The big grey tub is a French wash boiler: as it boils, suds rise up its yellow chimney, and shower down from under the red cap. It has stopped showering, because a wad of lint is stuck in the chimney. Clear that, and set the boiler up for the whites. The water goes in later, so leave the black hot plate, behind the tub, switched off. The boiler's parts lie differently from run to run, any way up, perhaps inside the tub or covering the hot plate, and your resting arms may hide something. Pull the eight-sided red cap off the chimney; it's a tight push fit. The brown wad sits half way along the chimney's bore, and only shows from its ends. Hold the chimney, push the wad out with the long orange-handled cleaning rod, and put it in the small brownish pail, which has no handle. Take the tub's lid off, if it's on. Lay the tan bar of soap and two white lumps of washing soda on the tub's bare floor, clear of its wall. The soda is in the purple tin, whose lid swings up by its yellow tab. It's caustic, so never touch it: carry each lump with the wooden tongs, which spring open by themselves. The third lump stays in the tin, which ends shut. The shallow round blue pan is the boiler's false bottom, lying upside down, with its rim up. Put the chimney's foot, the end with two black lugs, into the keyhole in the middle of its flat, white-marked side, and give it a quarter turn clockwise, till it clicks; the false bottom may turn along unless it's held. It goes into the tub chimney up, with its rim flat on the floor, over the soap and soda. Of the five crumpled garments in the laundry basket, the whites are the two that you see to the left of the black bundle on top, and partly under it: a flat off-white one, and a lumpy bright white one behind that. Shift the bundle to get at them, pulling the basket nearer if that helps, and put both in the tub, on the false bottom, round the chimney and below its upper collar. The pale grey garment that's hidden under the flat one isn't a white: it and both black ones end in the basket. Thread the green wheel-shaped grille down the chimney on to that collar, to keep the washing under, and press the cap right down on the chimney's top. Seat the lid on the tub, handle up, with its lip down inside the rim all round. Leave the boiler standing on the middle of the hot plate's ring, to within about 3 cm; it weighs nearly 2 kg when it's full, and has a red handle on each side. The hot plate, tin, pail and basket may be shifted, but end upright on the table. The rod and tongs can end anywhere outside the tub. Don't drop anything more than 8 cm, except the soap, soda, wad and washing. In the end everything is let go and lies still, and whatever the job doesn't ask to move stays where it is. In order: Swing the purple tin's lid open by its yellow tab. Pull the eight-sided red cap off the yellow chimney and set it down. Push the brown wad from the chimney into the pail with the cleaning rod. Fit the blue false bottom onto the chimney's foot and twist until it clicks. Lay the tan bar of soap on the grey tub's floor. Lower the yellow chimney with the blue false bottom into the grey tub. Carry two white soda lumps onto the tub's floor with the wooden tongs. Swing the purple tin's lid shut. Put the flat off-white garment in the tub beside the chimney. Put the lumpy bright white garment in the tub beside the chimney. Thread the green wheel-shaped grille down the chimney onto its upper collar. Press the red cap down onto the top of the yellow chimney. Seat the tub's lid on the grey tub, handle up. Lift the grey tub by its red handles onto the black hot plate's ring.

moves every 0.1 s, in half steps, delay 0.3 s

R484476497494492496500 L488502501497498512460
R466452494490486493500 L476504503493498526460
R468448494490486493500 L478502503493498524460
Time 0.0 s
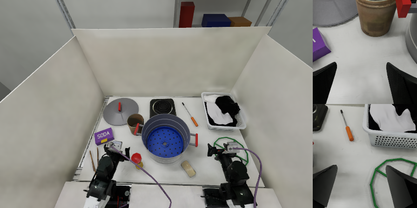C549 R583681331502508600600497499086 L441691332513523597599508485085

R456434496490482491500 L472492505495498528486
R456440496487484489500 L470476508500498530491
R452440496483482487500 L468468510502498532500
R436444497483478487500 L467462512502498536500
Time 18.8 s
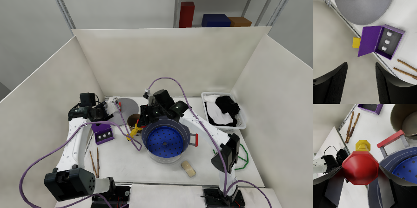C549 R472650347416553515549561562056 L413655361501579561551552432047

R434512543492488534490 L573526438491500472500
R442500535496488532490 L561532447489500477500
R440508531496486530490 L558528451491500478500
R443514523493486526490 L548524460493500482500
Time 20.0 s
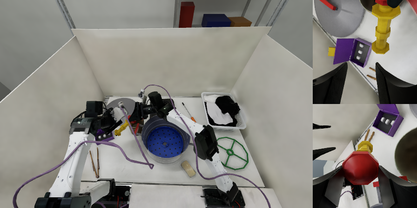C549 R455660361404529502526579555056 L432654348517577561560541431047

R468524498497490510490 L527520483497502490500
R470520498497490510490 L525520485497502490500
R474520495498490508490 L519518485498502492500
R478516493498492506490 L517516487496502492500
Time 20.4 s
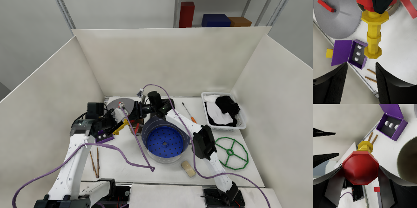C549 R452659362403525500521580556056 L434655348519576562560540431047

R480512493500492506490 L515516487496502494500
R482512493500492504490 L515518485496502494500
R482512493498494504490 L515518485496502494500
R484514493498494502490 L513516487496502494500
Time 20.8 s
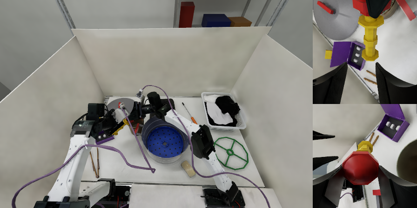C549 R451661362403523499519581556056 L435655347520576562561540431047

R488514495 L508508494
R494506496 L504504498
hold
R504494502
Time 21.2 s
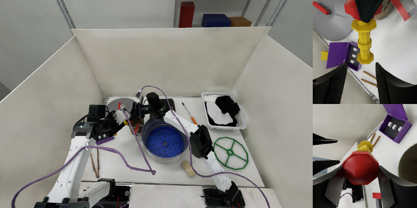C549 R449662362402522496516581556056 L436657346522576561561538430047

R504494502
R504494502
R504494502
R502494502
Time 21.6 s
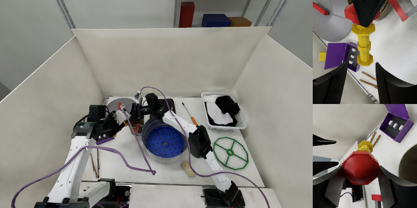C549 R448663361403522495515582556056 L437657346523576560561537430047

R502494502
R504494502
R502494502
R502494502
R502494502 L505520514504500496500
R502494502 L512540529506502492500
R502494502 L511538527506500492500
R502494502 L512532535508500492500
R502496502 L512524539510500492500
R502494502 L512530541507500490500
R502494500 L512528533506500492500
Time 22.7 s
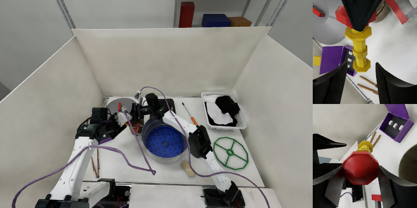C549 R448663361403522495515582556056 L438663347525576560561536430047

R502494500 L510522532504500494500
L509516528504500496500
L509516526
L509520522
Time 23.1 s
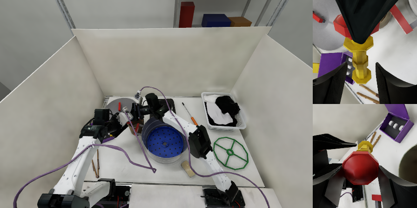C549 R448663361403522495515582556056 L439667351528573563562536431047

L509516516
L507516516
R500496500 L507516516
R500496500 L507520516
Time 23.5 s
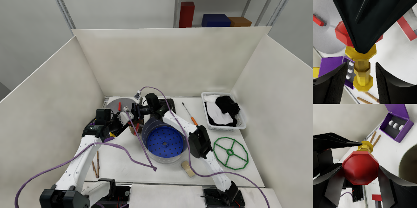C549 R448663361403522495516582555056 L440669354529571564563537431047

R500496500 L505518512
R500496500 L501514510
R500496500 L498508508
R500496500 L498508506
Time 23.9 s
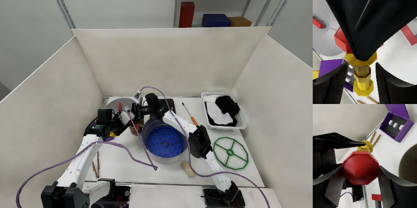C549 R449663361403522495516582555056 L441670356529571564563537431047

R500496500 L498510504
R500496500 L498510504
R500496500 L498508504
R500496500 L498504502
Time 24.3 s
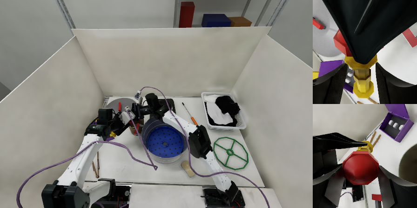C549 R449663361403522495516582555056 L441671356529571564563537431047

hold
hold
hold
hold
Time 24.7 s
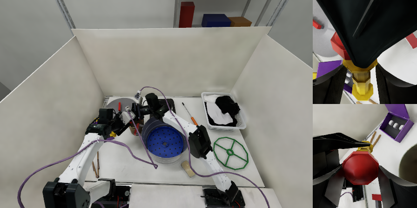C549 R449663361403522495516582555056 L442672356529572563563535431047

hold
L498498500502500500460
L498498500502500500460
L500498500502500500464
L500498500500500500477
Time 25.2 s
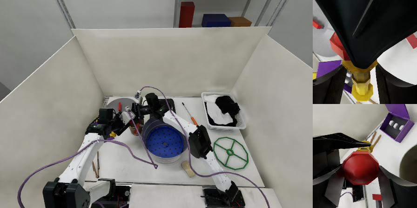C549 R449662361403522495515582556056 L441672356529572563563535431041

L500500500500500500477
L500498500500500500477
R508494504
R516488507
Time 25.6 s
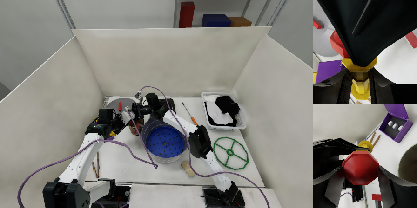C549 R449662361403522496516582556056 L441672357529572564563536431024

R525482511
R527478511
R527478511
R529476513 L496502498
R529476513 L496504496
R531474514 L494504494
R529474517 L492504494
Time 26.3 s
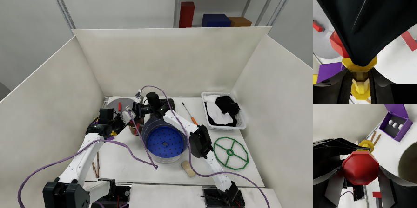C549 R450662362403523495516582555056 L443671357531570564562536431024

R531470518 L492504494
R533468520504500504490 L492504496
R531470520506500504490 L492504496
R527472517506500504490 L494502496
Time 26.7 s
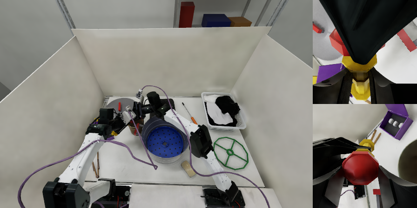C549 R451661362403523494517583554056 L443671357532570564562536430024

R514486503 L504496504
R504506494 L508492510506504496490
R497520488498494498490 L510490509506504496490
R495526490498494496490 L510490509506504496490
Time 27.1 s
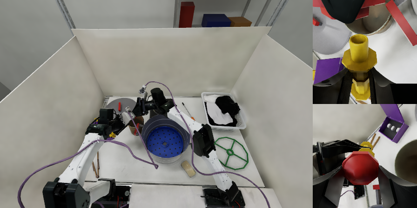C549 R456655366402521498516582556056 L441673355527574562563535431024

R496526492498496496490 L510490509506504496490
R496526494496496496490 L508490510506504496490
R496526496496498496490 L508492508506502496490
R496526496496498496490 L504494506
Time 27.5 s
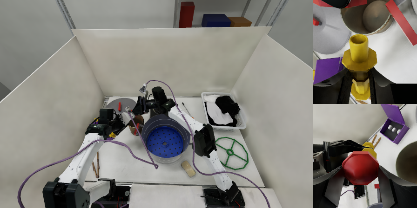C549 R457653366402520497515581557056 L441673355527573562563535431024

R496524498496500496490 L502496504
R498524498496500496490
R498524500494500496490
R500520502
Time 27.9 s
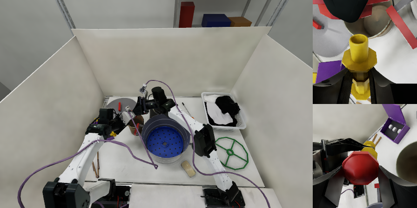C549 R457654366402520496514581558056 L442672357529571564563536431024

R500512504
R498512504
R498512504
R498510504
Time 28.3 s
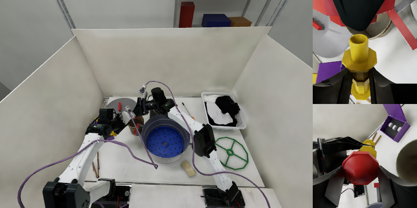C549 R456655365402521495515581557056 L442672357530571564563536431024

R500508504
hold
R502494502
R502492502
R502492500
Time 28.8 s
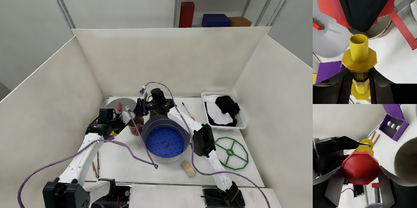C549 R456657365402522495515582556056 L442672357530571564563536431024

R502492502
R502492502
R502492502
R502492502
R500492502
R529494515502510494490 L512492501508510500490
R556494529499518488490 L526482503518518499490
R557494527499518486490 L528482505520520499490
R576482534503522484490 L534478506524524499490
R586466534509524484490 L537476512526528499490
R596464527509526482490 L541476512528530499490
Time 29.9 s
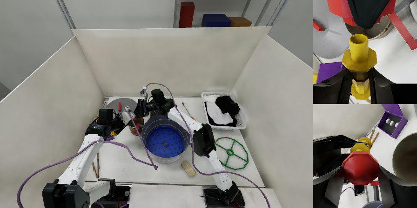C549 R458660366403525496519583552056 L443671357531569565562537431024

R575466518509520486490 L535480510522526501490
R579472516509520484490 L535476510524528499490
R583486514507520482490 L537476512526528499490
R597496515505522476490 L539476510528532499490
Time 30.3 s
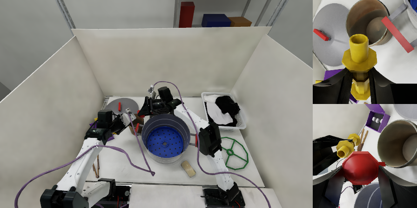C549 R470660372406533506531582548056 L445668357537562569557543430024

R577492508505518480490 L532480508524526499490
R583486510509518482490 L533476510524528499490
R588488504507518480490 L533476510526528497490
R602494501507520478490 L535476510528530497490
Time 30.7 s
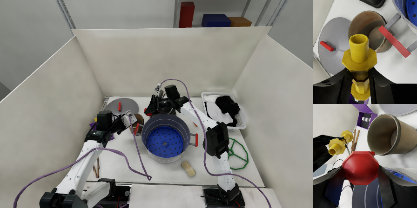C549 R481660374409540514542580544056 L449666358545555570551549429024

R580488500507514482490 L528480507524526497490
R586490498507516482490 L526478509526526499490
R588492496507514480490 L525476511528528499490
R600500491505516478490 L529478511530530496490
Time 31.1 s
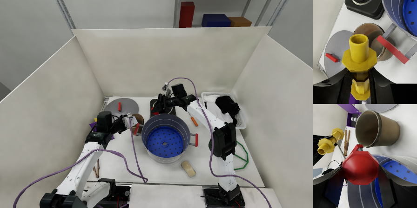C549 R492660376415548521552576539056 L453664359554548569544554428024

R580496490505512482490 L524482509524526497490
R585496488507514480490 L526482509524526497490
R587500484507514480490 L528484509526528499490
R599506479505514476490 L530488508526530499490
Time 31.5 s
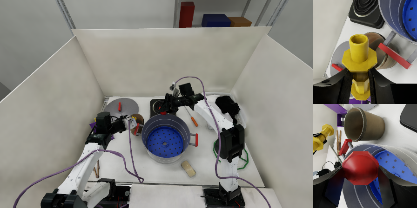C549 R504660377420554527560572535056 L455662360561540568538561430024

R577500480505510480490 L524494507520526499490
R583500484505512480490 L524496507520526499490
R587508478503512478490 L526496505522528499490
R599516469501514476490 L530498504524530499490
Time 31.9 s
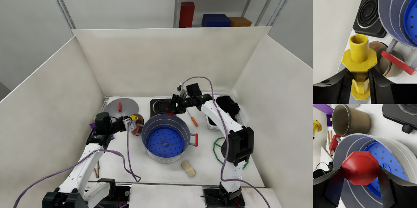C549 R516661376427560532568567531056 L459659360569532565532567433024

R581508474503510480490 L526500505520526499490
R583508472503510480490 L528500503522526499490
R582510468503508478490 L530498500522526499490
R594520461501510474490 L534502498524530499490
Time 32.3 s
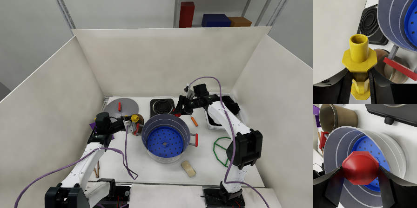C549 R528663374434565536575562525056 L461659361576526560526572436024

R576516466501508478490 L528502499520524499490
R578516466503508478490 L530502496518524499490
R580522462501508476490 L530502494518522499490
R592530453499510474490 L534504494520524501490
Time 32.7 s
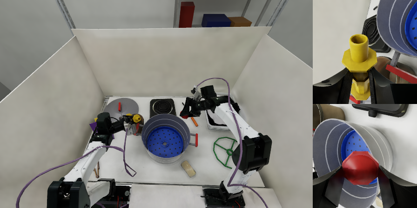C549 R539664371441570540580556521056 L465658361582520554521578440024

R576522462501508478490 L528508495514520501490
R576526460501508476490 L522510495510516501490
R574532458501506474490 L518508495506512502490
R584542452499508472490 L514510495504510502490
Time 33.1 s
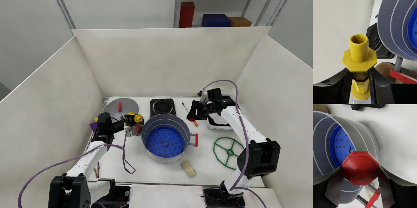C549 R550667367449575542585550516056 L467657361586515549517582445024

R568532462501506476490 L514512495500508500490
R570536464501506474490 L512514497500506500490
R566544463501506472490 L510514497
R574558456500506468490 L506510498
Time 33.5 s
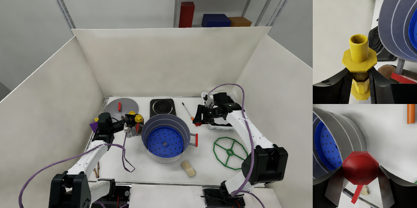C549 R559672362457579543590542511056 L468657361588513547515584448024

R562544469503504474490 L502504498
R559548479507504472490
R553556485508502470490
R555576479508502466490
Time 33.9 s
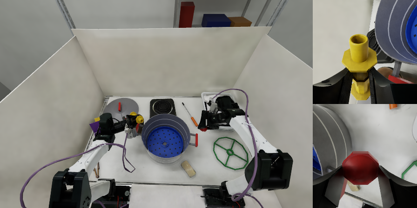C549 R568679355467584542594534507056 L469658361589513544514584448024

R545558486506502470490
R536558496510500469490
R526562503514498467490
R520578499514498465490
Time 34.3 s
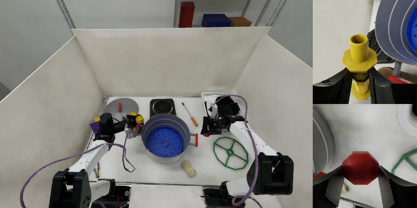C549 R574689351476588541597524505056 L470658361589513544514584448024

R514560499513496471490
R508550508515496475490
R509542516515498479490
R505548512513498481490
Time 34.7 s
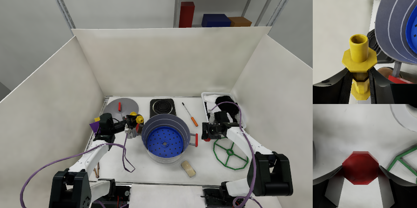C549 R576700348486590542599513505056 L470658361589513544514584448024

R504544506507498484490
R506542506505498486490
R508538504503500488490
R510538501503500490490
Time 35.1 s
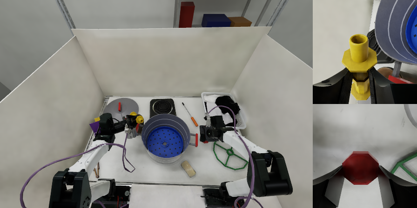C549 R575706349491588547600506507056 L470658361589513544514584448024

R508536498501500490490
R508530496501500490490
R508528496500500492490
R508530496500500492490
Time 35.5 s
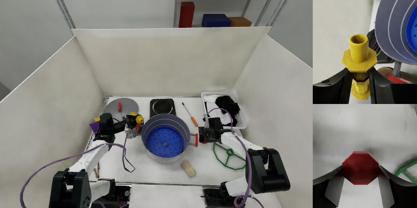C549 R575710350493587548600504508056 L470658361589513544514584448024

R508534494500500492490
R508530492498500492490
R508522492498500492490
R508516494500500492523
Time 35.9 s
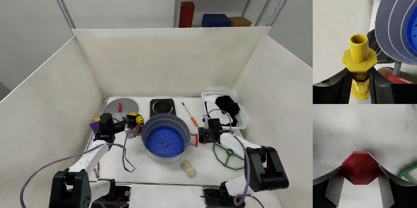C549 R575712351493587549600504508056 L470658361589513544514584448024

R508514494500500492523
R508514494500500492522
R508516492498498492500
R507514490498498492500
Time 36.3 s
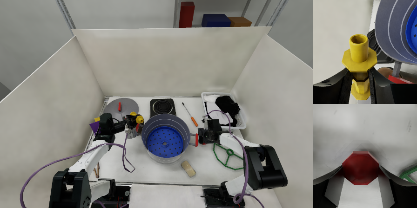C549 R575713351493587549600504508066 L470658361589513544514584448024

R506512492498498494500
R504506494
hold
hold
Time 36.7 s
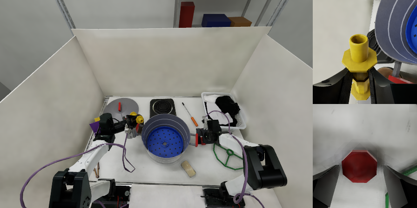C549 R576715350495587549600502508078 L470658361589513544514584448024

hold
hold
R500474500
R500450500
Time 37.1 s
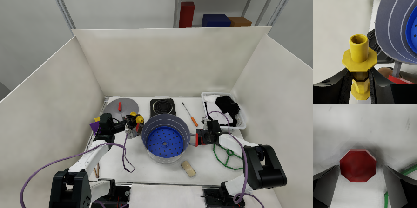C549 R577715350496587549600500508078 L470658361589513544514584448024

R500422500
R498392506
R503378514504502500500
R507384512500502496500
R513396517494500492467
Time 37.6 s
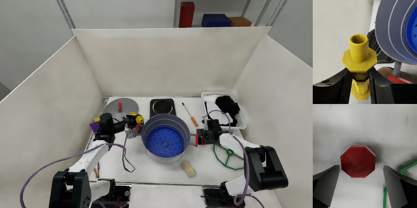C549 R577711349496588547600500508078 L470658361589513544514584448024

R515402523491498488467
R504420540493492488476
R493442550491488486500
R484466547489484489500
